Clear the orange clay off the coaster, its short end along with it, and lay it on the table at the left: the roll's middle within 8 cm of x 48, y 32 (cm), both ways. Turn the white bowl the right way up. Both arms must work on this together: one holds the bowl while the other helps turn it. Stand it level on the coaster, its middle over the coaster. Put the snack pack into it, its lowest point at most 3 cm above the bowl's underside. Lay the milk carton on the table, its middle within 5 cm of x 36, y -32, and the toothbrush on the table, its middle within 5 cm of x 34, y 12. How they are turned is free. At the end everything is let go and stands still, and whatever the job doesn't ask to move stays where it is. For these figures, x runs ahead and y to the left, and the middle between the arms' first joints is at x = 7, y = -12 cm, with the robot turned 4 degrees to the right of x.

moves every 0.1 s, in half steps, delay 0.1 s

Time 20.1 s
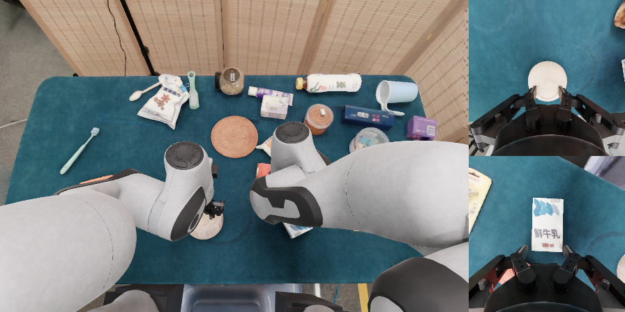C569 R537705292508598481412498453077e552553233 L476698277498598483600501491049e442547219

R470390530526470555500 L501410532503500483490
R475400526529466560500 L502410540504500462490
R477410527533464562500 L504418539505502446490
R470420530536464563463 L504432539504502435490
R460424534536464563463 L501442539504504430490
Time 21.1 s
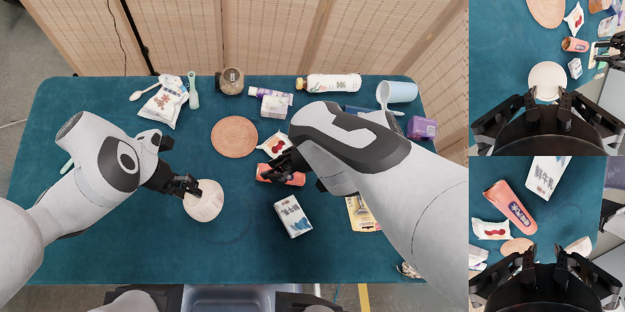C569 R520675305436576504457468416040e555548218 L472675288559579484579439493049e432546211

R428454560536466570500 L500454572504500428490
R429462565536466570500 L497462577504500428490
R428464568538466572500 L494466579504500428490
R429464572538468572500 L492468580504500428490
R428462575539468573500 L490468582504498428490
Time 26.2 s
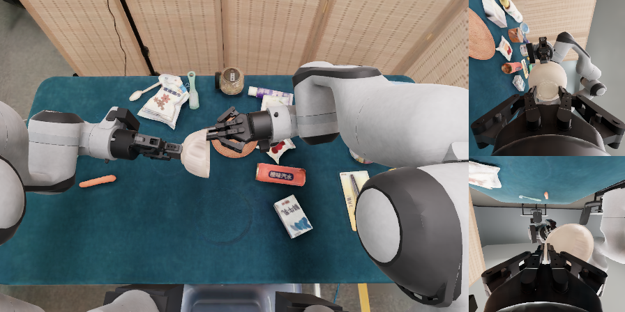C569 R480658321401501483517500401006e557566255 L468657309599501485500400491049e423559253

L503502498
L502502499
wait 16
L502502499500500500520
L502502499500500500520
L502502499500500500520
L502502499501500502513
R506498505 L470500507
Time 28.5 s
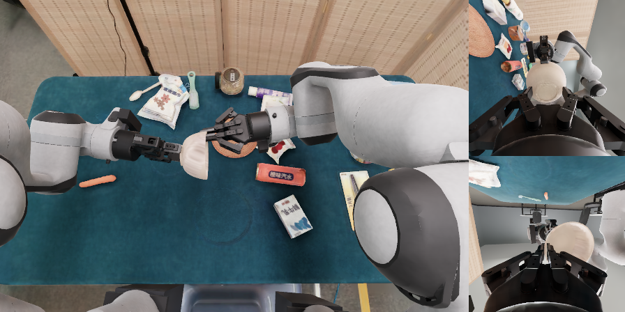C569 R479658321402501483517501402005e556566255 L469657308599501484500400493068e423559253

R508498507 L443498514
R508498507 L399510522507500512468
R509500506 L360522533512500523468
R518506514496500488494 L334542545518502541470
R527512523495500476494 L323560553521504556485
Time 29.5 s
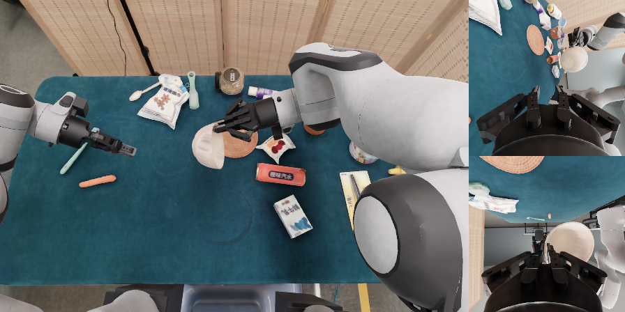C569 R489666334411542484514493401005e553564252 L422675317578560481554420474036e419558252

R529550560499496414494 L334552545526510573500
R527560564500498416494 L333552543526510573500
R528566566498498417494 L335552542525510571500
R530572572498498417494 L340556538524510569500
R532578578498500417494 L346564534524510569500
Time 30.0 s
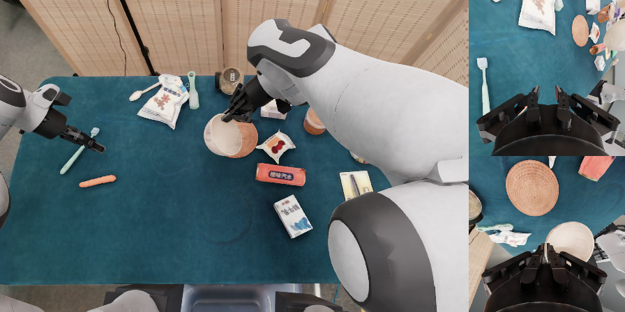C569 R494673343441579483510487401005e546565251 L396685325545589488579454460036e420558252

R532584584498500417494 L356574526522508568500
R531586586498500417494 L362582522520508567500
R528578579499500421494 L385574515514506557500
R527570567498500427494 L404564511510504545500
R525570554499500448494 L433540507506502528500
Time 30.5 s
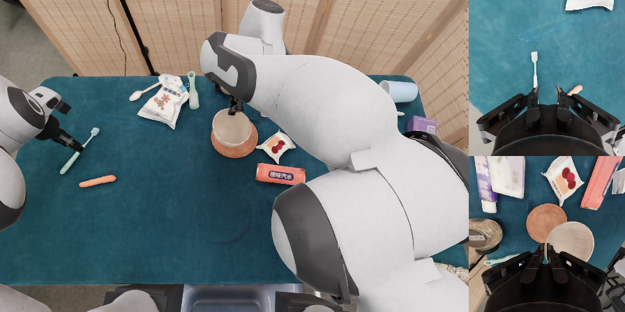C569 R498685355486598484502484401005e535575258 L375698330507600499587493451036e422560255

R525572544498500467494 L452522503502500516500
R527568530499500481494 L464506499500500510500
R530562520498500487494 L469500498500498507500
R527552513497500490494 L470498500500498507500
R519542513498498491494 L473498500502498506500
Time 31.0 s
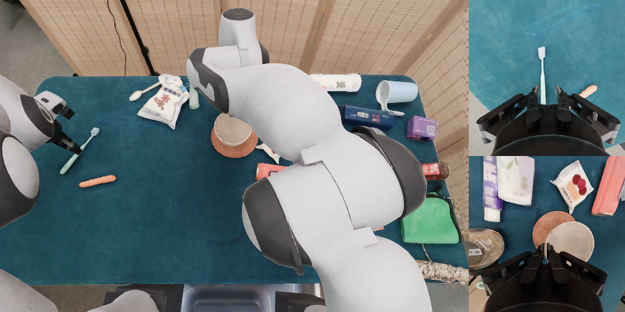C569 R499697359497598483500483402005e528584264 L371700330502600500587498450036e423562258

R517528513500498493494 L477500499
R515518514501498494494 L486502501
R514510512501500494494 L493504500
R515508511 L497504500
R515510511 L500504500
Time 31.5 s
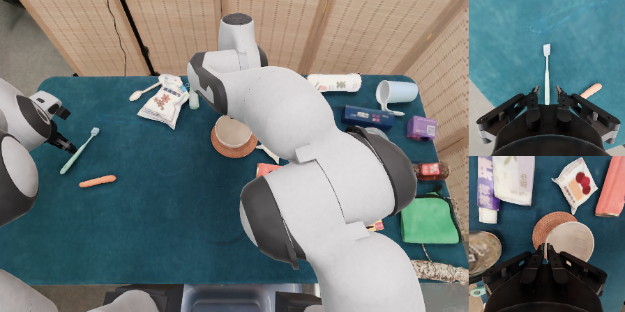C569 R499699359498598482500482402005e528587265 L369700330500600500587500451036e422562258

R517510510
R513510508
R509508506
R506508501
R503508498
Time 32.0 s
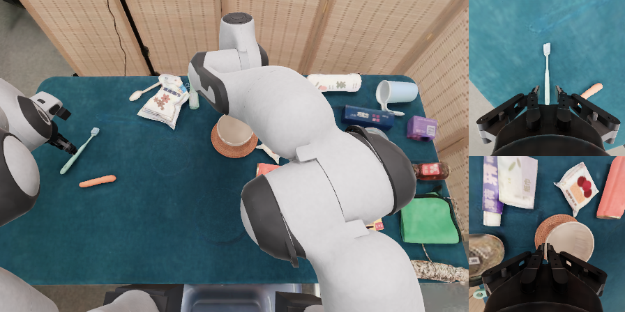C569 R500700361500599483500483401005e528587266 L369701330500600500587500451036e422563259

R503508498
R503508498
R503508498
R503508498
R503506498
R503506498
R503506498
R503506498
R503506498
R503506498500498500524 L500520500
R503506498500498500524 L498540501499498498500
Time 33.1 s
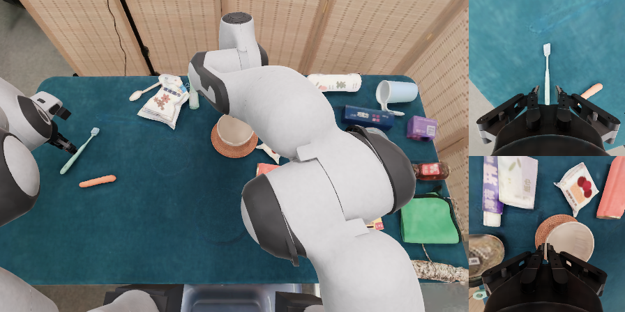C569 R500700361500599483500483401005e528588266 L369700330499600500587501451036e422563260

R503506498500498500524 L498554501
R499502498500500500513 L497564502
R492466506 L495560504
R489430513 L494552505
R504400505507490500540 L494534505
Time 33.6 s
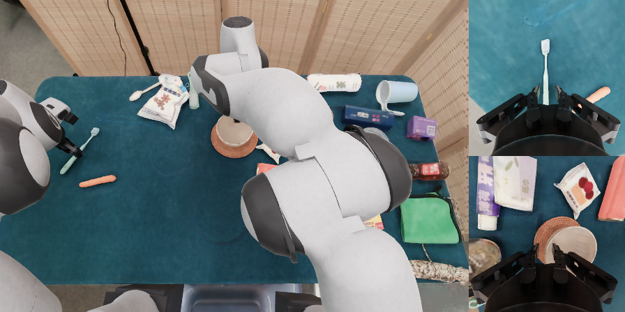C569 R501702362501598483500483402029e529587266 L369710330499600498588500452036e422567264

R523380488506482495540 L493518508
R561406445512464489540 L495506506
R592440405517446485540 L495500506
R613474370519434481528 L496500505
R622492346520428480516 L497502502
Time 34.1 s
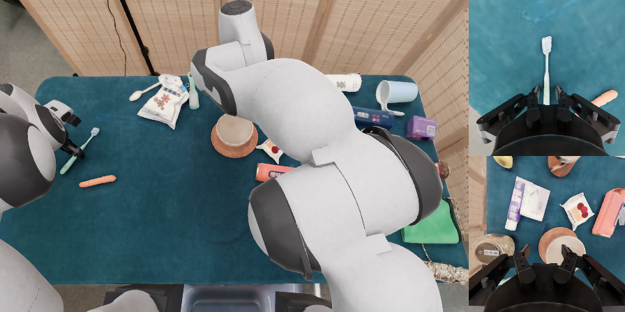C569 R514690359514599497526493404083e532575257 L369712330499600499588500452036e421569266

R618506339520428480500
R610514342520430483500
R584516364516442488500
R563518387511454492500
R536504421506472498500
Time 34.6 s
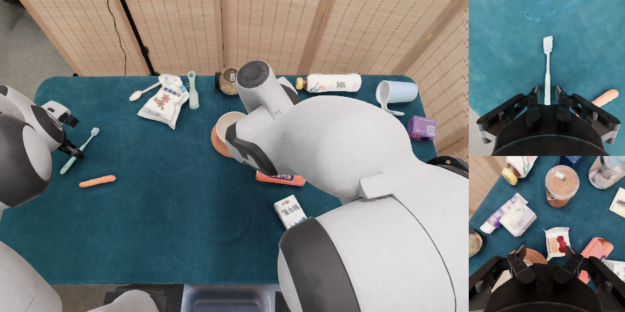C569 R531696341524596516558499418085e536563246 L368712330500600500588500452036e420569265

R516492451503484500500
R503482470501492502500
R500478480
R500478480
R503480480
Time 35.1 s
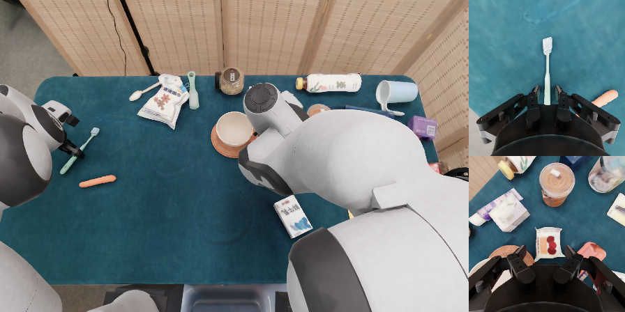C569 R533697337524595518563499422085e538560243 L369712330500600500588500452036e420569266

R503482480
R501488482
R501494487
R500500493
hold
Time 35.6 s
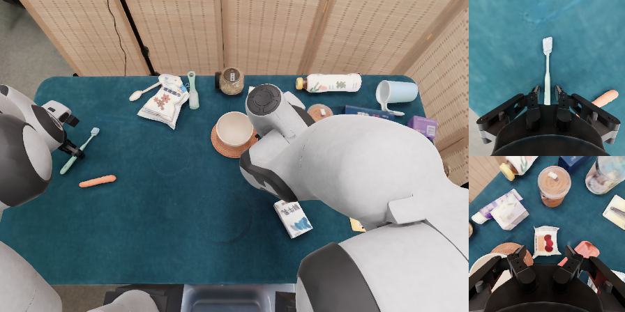C569 R533694334523595519564500423085e539558240 L369712330500600500588500452036e420569266

R500506503
R499504506
R499504506
R499504506
R499504506
R499504506
R499504506
R499504506
R503524510 L500498500500500500464
R505542514 L500498500500500500464
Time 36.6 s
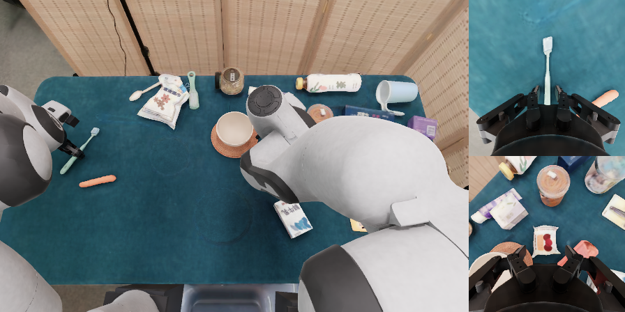C569 R533695334523596519564500423085e538559241 L368712330500600500588500452034e420569266

R507558517498502501500 L501498502500500500466
R511566519 L501498502500500500482
R514566519 L501498502500500500490
R514560519 L503500500500500500490
R511552519 L503472498500500500490
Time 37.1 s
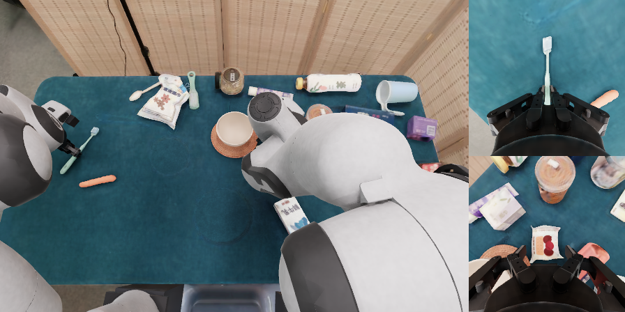C569 R535704336523596518563500423085e536563246 L368712330500600500588500452010e421568265

R509546516 L506444495
R506540515 L532408472495508496490
R505538514 L559376449490516490490
R501526512 L596364415487524485490
R499518508 L620364387486528481490
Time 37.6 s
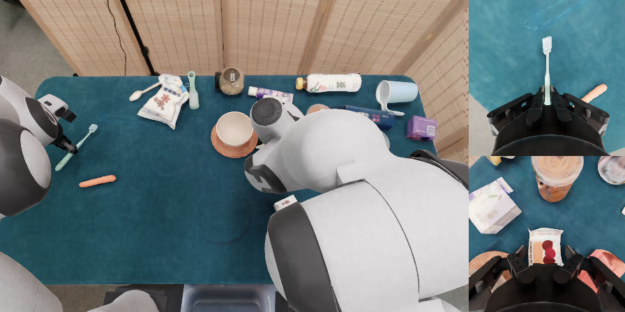C569 R537711338524595518563499422085e534567251 L372700329501600496584497445010e423563258

R498510507 L641398362485530479490
R496506505 L651432347483530480490
R496504505 L653472340483530480490
R497504502 L653498340483530483490
R498504504 L650518346483532483490
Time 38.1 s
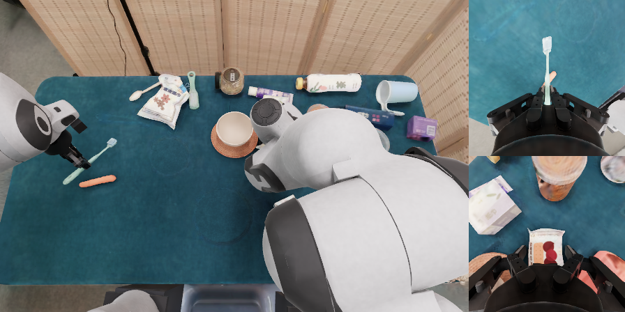C569 R537712338523596518563500422085e534568252 L397689307513598484571480432010e425551237

R500504503 L645528349484534485490
L638538357484536485490
L630544363487536485490
L606548388491530487490
L588552411495524489490
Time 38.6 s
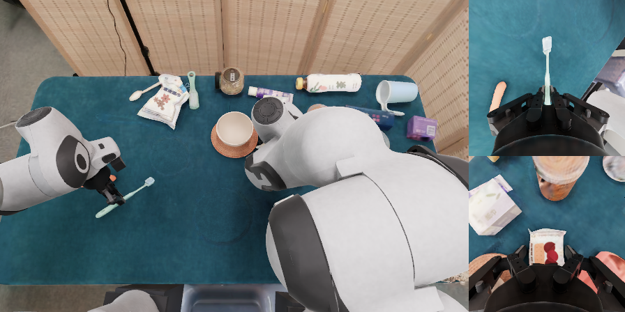C569 R537712339522596518563500422085e534568252 L422698283518594469553465423010e427548230

L555552443498516491490
L527556465499510496490
L507556482500506500490
L499554488
L497540490
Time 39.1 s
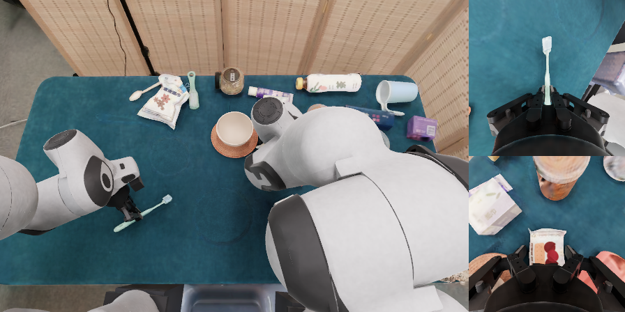C569 R537712339522596518563500422085e534569253 L429707277520593469548463421010e430549234

L501526492
L503512498
L506506501
L506502501
L506504498
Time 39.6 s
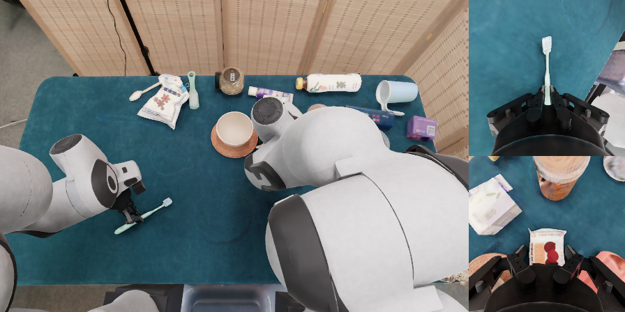C569 R537712339522596518563500422085e534569253 L428709277519593468548463421010e431551238

L505504496
L503504498
L499504498
L496502498
L496502498
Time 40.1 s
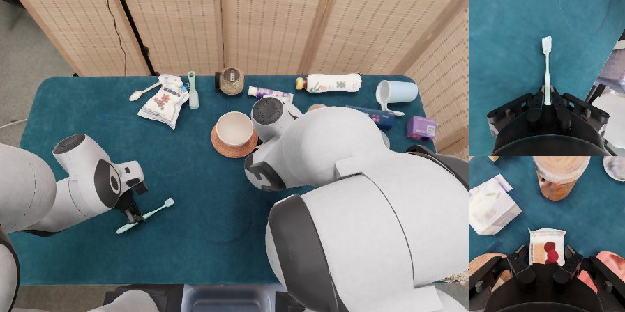C569 R537712339522596518563500422085e534569253 L429710276518593467547463420010e432551238

hold
hold
hold
hold
hold
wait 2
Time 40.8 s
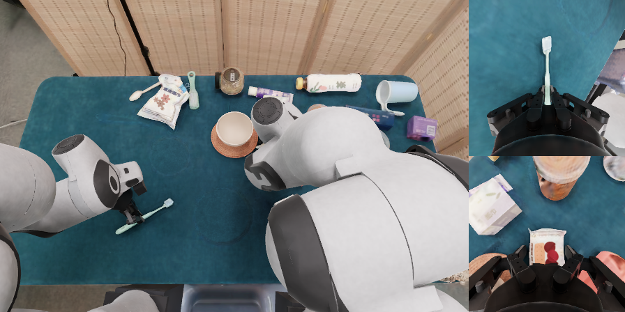C569 R536712339522596518563500422085e534569252 L429710276518593468547463420010e432551239

hold
R502500499500502500460 L500498500500500500514
R502500499500502500460 L500498500500500500514
R502500499500500500460 L500498500500500500514
R502500499500500500460
R501504494499500498460 L496476508
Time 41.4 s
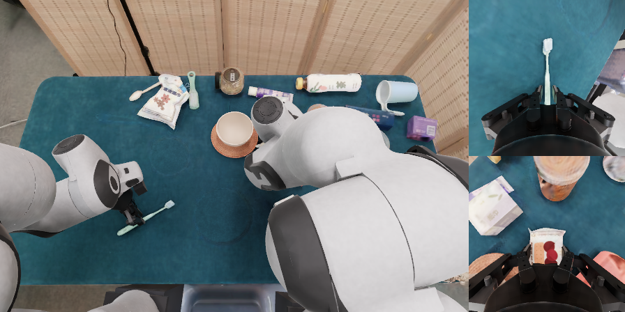C569 R536712339522596518563500422060e534568252 L429710276518593467547463420024e431551238

R502504496499500498460 L490454517
R498484494499500498460 L479412535
R496466491 L469374552
R484430492495502506490 L463350564
R474394495492504513490 L458340568
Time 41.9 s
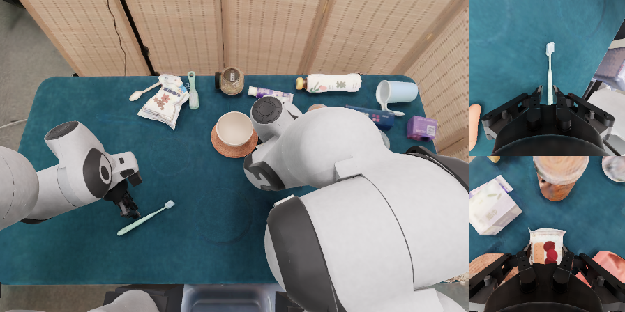C569 R536711338523596517562499422060e536567250 L425699284518592466545462420024e429549232

R450356499482506530490 L463364552
R432328505473508545490 L469394535
R403344514469510552490 L479438513
R382370522470510554490 L486470495496498505500
R359420527472510553490 L491488487494498505500
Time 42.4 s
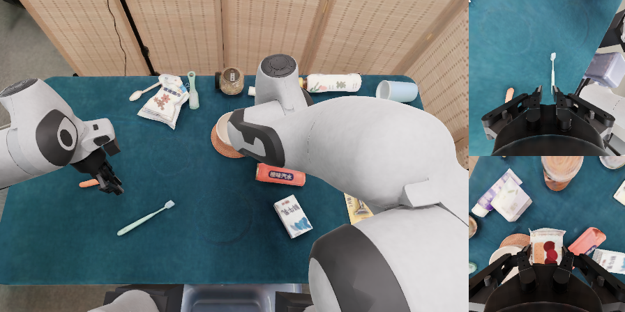C569 R521687338498600498556500417060e542560245 L421681293521593470546463419024e426547221

R341464530469510552490 L493492483494498505500
R355496532470510547490 L491492484495498506500
R376512541472508540490 L492492486496498505500
R433536547482506526490 L495492489
R478548548491504514490 L497492492
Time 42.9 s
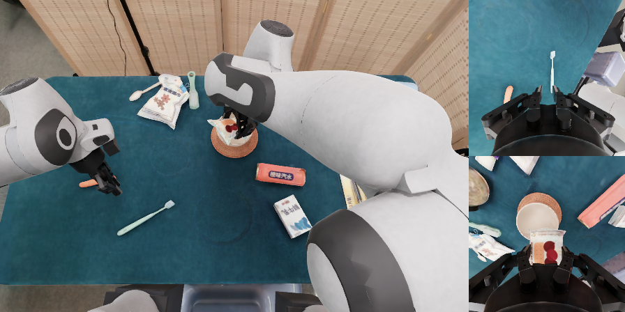C569 R494683339470594481551499414060e542565250 L420681292519593468547462420024e426547221

R513554545496502508490 L501492494
R526554538499500506490 L503492498
R526542535502500506490 L506494498
R523534535504500505490 L506498498
R518528534505502504490 L505502496
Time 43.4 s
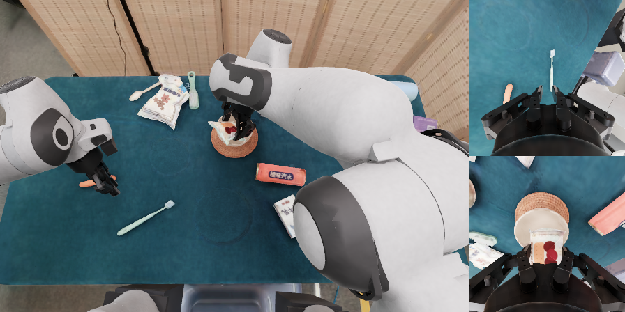C569 R497695343468592478551497414060e542572259 L420679292519593468547463420024e425547219

R515524534505502504490 L502504496
R510512530506502505490 L500504497
R506502528506500505490
R503494525506500505490
R502490523505500504490
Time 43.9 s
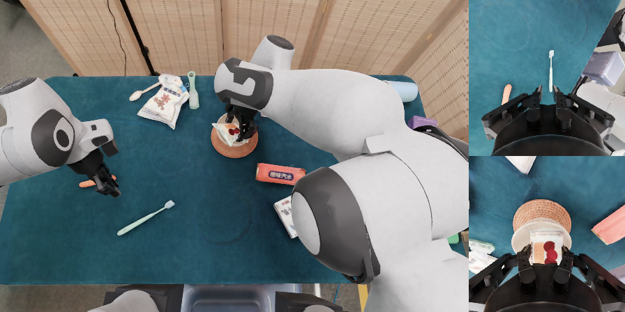C569 R499699344468592478551497414060e542575261 L420680291519593467547462420024e425547219

R502490523505502504490
R504490522505502504490
R504492519
R504496512
R502500506
